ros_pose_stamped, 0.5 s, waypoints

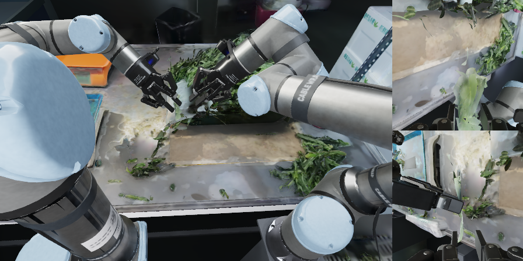R 358 -53 299, 2 70 -71, -3 -71 -70, 24. L 389 11 252, -38 -65 -66, 0 -71 70, 33. Camera -113 5 725, 63 -8 -77, -12 -99 1
right_pose: {position: {x: 0.3579, y: -0.0533, z: 0.2991}, orientation: {x: -0.925, y: 0.018, z: -0.002, w: 0.378}}
right_gripper: {position: 0.0245}
left_pose: {position: {x: 0.3893, y: 0.0113, z: 0.2516}, orientation: {x: 0.908, y: -0.074, z: -0.177, w: 0.373}}
left_gripper: {position: 0.0329}

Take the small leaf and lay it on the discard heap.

right_pose: {position: {x: 0.3565, y: -0.0386, z: 0.2847}, orientation: {x: -0.924, y: 0.000, z: 0.001, w: 0.383}}
right_gripper: {position: 0.0248}
left_pose: {position: {x: 0.3890, y: 0.0113, z: 0.2512}, orientation: {x: 0.908, y: -0.074, z: -0.177, w: 0.373}}
